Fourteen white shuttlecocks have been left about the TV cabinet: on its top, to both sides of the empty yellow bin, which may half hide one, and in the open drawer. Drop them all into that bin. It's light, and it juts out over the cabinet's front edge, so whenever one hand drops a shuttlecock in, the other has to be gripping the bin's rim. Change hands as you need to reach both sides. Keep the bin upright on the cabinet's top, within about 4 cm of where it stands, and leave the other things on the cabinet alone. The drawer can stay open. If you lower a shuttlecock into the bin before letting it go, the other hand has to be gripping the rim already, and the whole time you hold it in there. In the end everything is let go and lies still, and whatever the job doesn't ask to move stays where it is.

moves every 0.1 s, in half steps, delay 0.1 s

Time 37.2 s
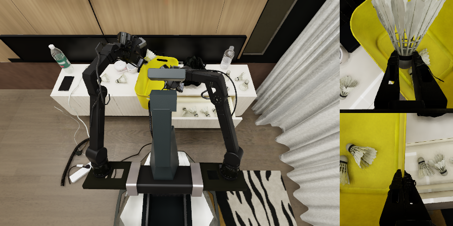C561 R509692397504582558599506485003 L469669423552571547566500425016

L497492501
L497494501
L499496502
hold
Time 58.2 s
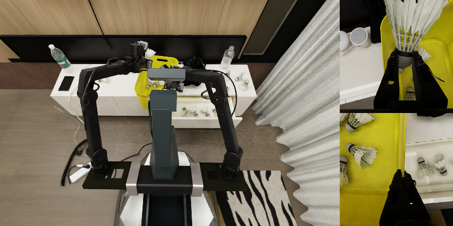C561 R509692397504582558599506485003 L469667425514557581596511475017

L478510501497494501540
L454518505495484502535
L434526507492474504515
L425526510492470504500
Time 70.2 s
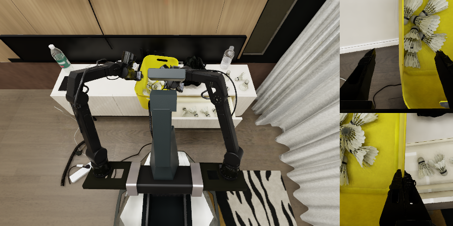C561 R509692397504582558599506485003 L454683407512582556599495485073

L499534496
L499526497
L500520500499500497500
L500520500
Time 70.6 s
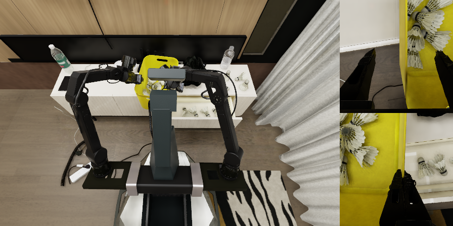C561 R509692397504582558599506485003 L454688406513582556599495485073

L500518500
L500518500
L500516500
L500516500
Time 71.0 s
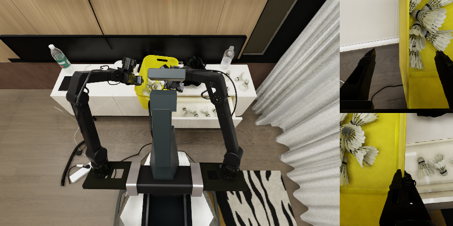C561 R509692397504582558599506485003 L454692406513582556599494485073

L500510500
L500504500
hold
hold
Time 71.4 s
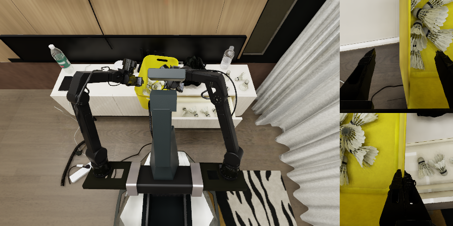C561 R509692397504582558599506485003 L454693406513582556599494485073

hold
R500500500500500500540 L500500500501502498460
R500498500500500500540 L500500500501502498460
R504484499501500496540 L499500502500500500460
R506468500501500496521 L500498500500500500460
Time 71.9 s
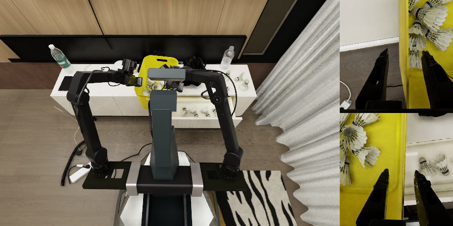C561 R509691397503582557599507484046 L454694405514582555599494484028

R504446499501498498508 L500498500500500500472
R506432500 L500498500500500500490
R530460512496500499500
R551496524492500499500
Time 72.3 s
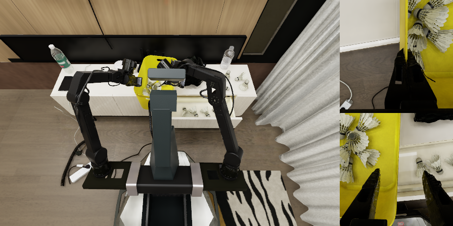C561 R510682398503582557599507485053 L453694406514582556599495484003

R573516529489500494500
R581514534491504495500
R581508534492504499500
R581508534492504499500
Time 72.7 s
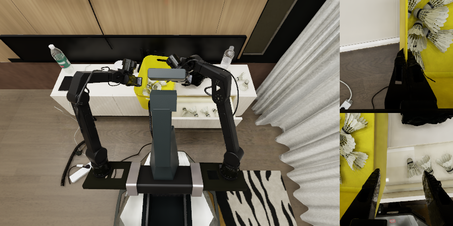C561 R521684402503586551599505486053 L453693406514582556599494484003

R584506533494504498500
R584506533496504501500
R582506532496504501500
R583504535497504501500
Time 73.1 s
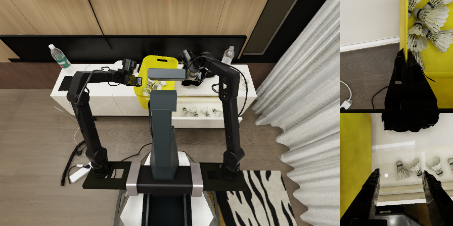C561 R534687408502589546599505486053 L453693406514582556599494484003

R583504535
R583502535500502500500
R581502534502500501500
R580500538504502501500
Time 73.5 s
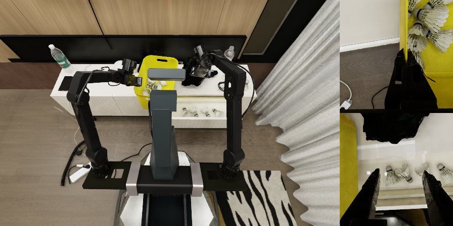C561 R548688415499589545599508487053 L453693406514582555599494484003

R580498538506502502500
R579500540506500500500
R581500542508500501500
R579500542511500499500
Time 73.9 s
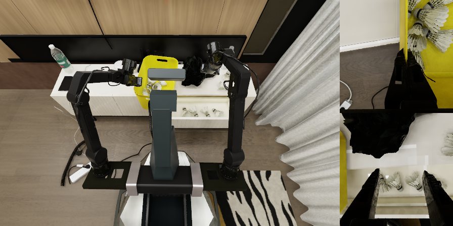C561 R562687423494587550599512490053 L453693406514582555599494484003

R579504542511498498500
R577506541511498498500
R575508540511498498500
R574508542512496496500
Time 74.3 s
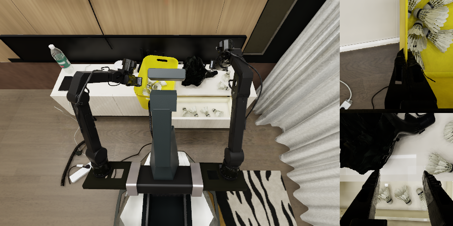C561 R573687430492583556599513494053 L453693406514582555599494484003

R574510542513496494500
R574514542513496494500
R573518540513496494500
R573522540513494492500
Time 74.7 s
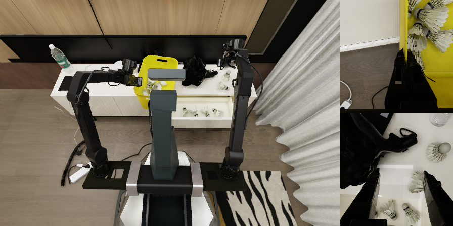C561 R585688439491577564599511500053 L453693406514582555599494484003

R573526540513494492500
R568534536511494491500
R565540533511496491500
R556544528509496492500
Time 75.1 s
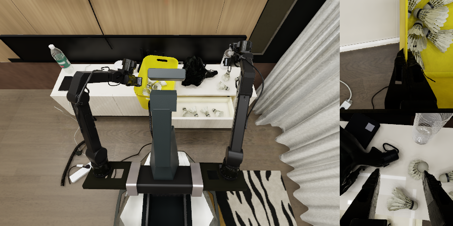C561 R597691447491569571600506507053 L453693406514582555599494484003

R549548523506496494500
R538548517504496495500
R533548513501498496500
R525552508501498498500
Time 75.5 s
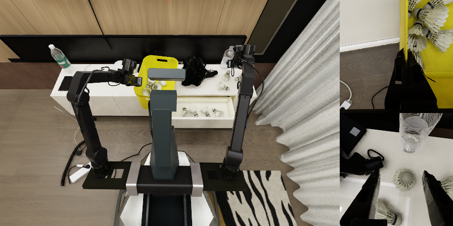C561 R605697452491565575599502511053 L453693406514582555599494484003

R519554506
R514550503499500497500
R510542501
R506532500
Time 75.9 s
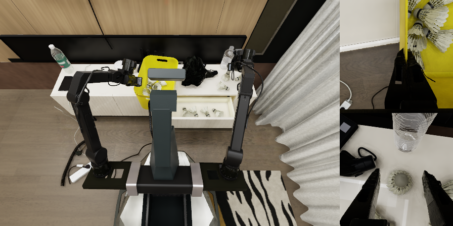C561 R607705454490564576599501512053 L453693406514582555599494484003

R506526500499498497500
R506522500
R506522500
R506522500
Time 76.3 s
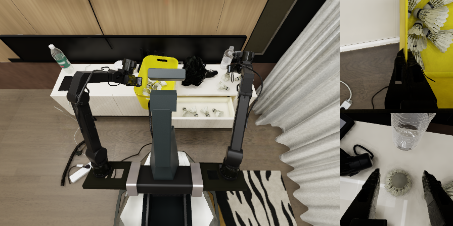C561 R608709454490564576599500513053 L453693406514582555599494484003

R506522500
R506518500
R505512498
R503508497
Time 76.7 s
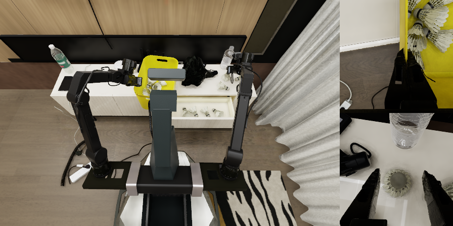C561 R609711454490564576599500512053 L453693406514582555599494484003

R503502499
R503502499
R503502497
hold
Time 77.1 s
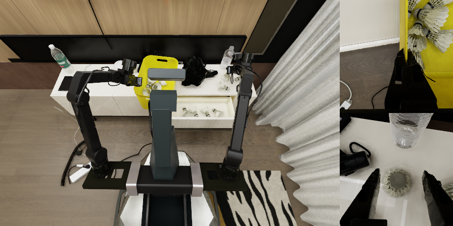C561 R609712454490564576599500513053 L453693406514582555599494484003

R501518498
R498532499
R496536499
R497536497
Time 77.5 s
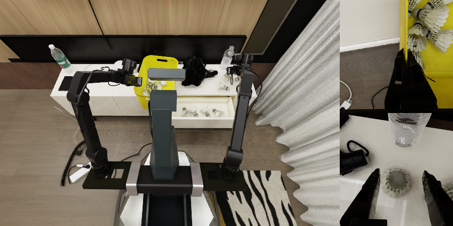C561 R609714454490564576599500513053 L453693406514582555599494484003

R494528498
R496524499
R496520499
R496520499
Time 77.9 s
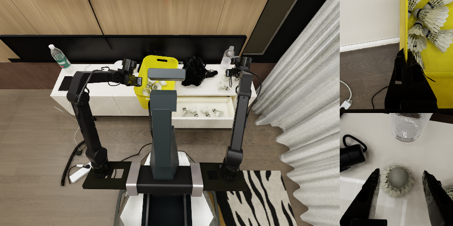C561 R609719454490564576599500513053 L453693406514582555599494484003

R496520499
R496518499
R496512499
R498506499
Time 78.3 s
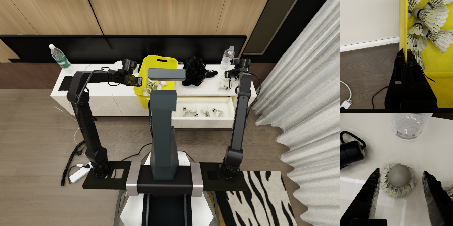C561 R609722454490565576599500513053 L453693406514582555599494484003

hold
hold
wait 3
R497502501502500501460
R497500501502500501460
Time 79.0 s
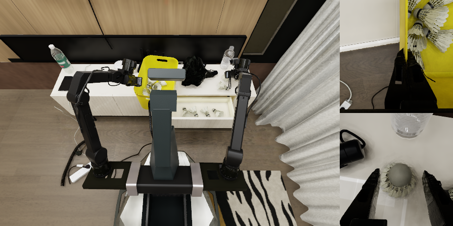C561 R608722454490564576599500513040 L453693406514582555599494484003

R498502499500500500460
R500498500500500500478
R500498500500500500480
R500498500500500500480
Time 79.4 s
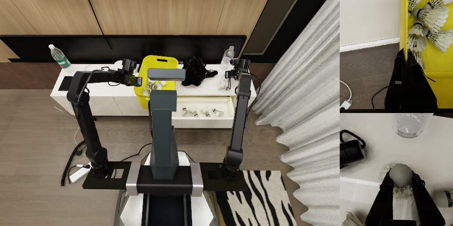C561 R608722454490564576599500513021 L453693406514582555599494484003

R500500500500500500480
R499472497
R497442497
R490402492
R483372488
R474364478
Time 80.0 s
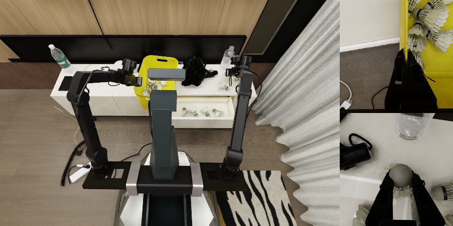C561 R607714452490566574599501512021 L453693406514582555599494484003

R465368471503502497490
R452382461
R441394457499500497490
R429406448
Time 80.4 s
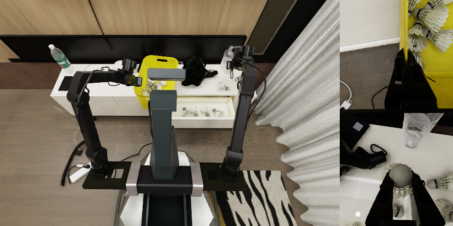C561 R601693446492566574599499511021 L453693406514582555599494484003

R420412443499500497490
R421432446499498497490
R426444456499496496490
R431460462
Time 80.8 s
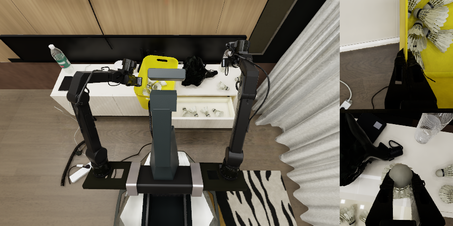C561 R588680437495568573599497510021 L453693406514582555599494484003

R427470465501496496490
R425478472503496497490
R420480479505496498490
R417482489508494496490
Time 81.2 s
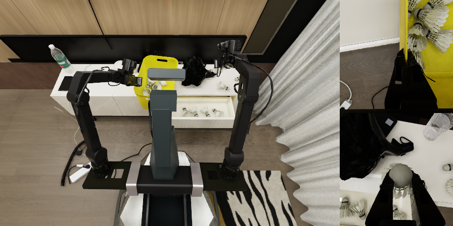C561 R576676431498569573599492510021 L453693406514582555599494484003

R415484494510494497490
R413488500508496501490
R413490502508496501490
R414490505510494501490
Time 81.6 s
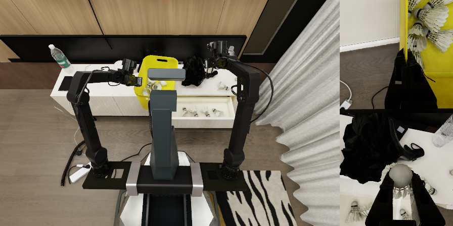C561 R562673430500564577599489510021 L453693406514582555599494484003

R413492506509494503490
R413492508509496503490
R415494509508498503490
R413492506509498503490
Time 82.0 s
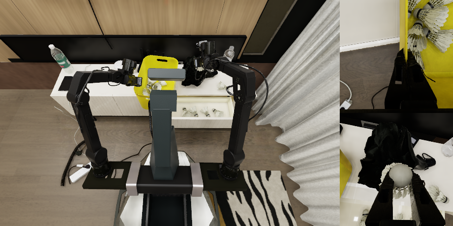C561 R547670431499559581599488510021 L453693406514582555599494484003

R414492505509498503490
R415494503509498505490
R415492501508498507490
R414492498508500507490
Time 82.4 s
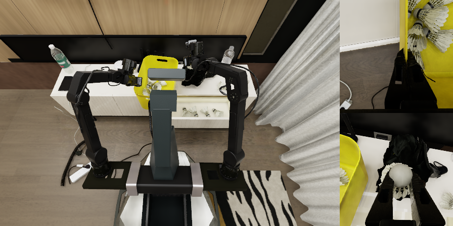C561 R533668432498553585599489509021 L453693406514582555599494484003

R416490499508500507490
R419494496506498506490
R426494494507498504490
R427494490506500506490
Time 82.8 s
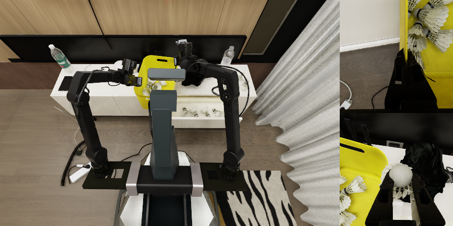C561 R518665431497548588600493507021 L453694406514582555599494484003

R426494488506500506490
R448498491
R455500491501500503490
R461496491501502503490
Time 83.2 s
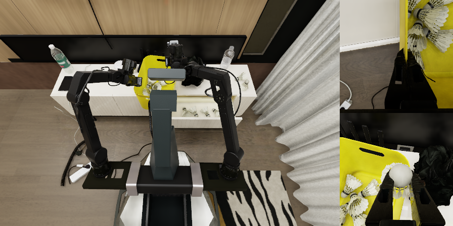C561 R508664430496545589600496506021 L453694406514582555599494484003

R457494490502500505490
R461500489
R471502492501500503490
R477500494
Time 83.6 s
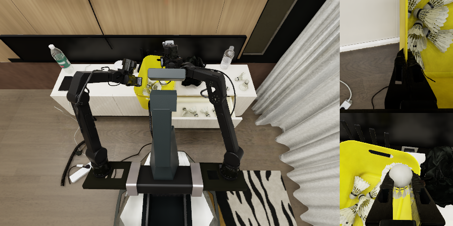C561 R502662428496544590600498506021 L453694406514582555599494484003

R480500495
R482498496501500503490
R482498496
R483500494
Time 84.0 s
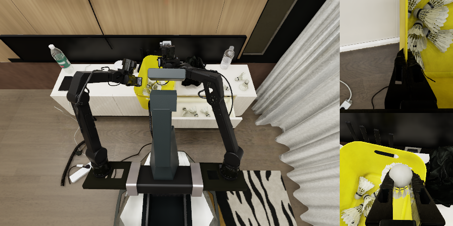C561 R499662427496543590600499505021 L453694406514582555599494484003

R487500495
R492500497
R496502499
hold
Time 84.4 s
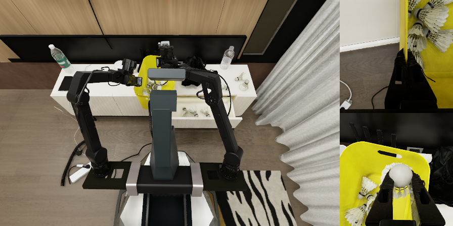C561 R497662427495542590600499505021 L453694406514582555599494484003

hold
R510500501500500500533
R525500502500500500533
R549506504497500497526
R575502511497500497507
